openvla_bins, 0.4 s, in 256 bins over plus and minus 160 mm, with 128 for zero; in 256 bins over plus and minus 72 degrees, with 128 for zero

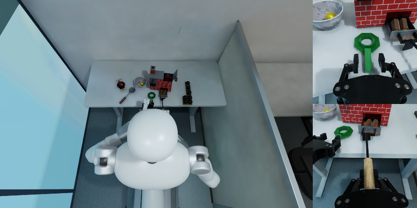R 57 78 1277, -7 -60 79, 100 -6 4, 18. L -57 -21 1341, 19 -66 73, 98 19 -9, 37. Camera 1228, 1 -46 -89

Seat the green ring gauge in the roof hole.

132 97 144 128 128 128 0 130 131 146 128 128 127 0
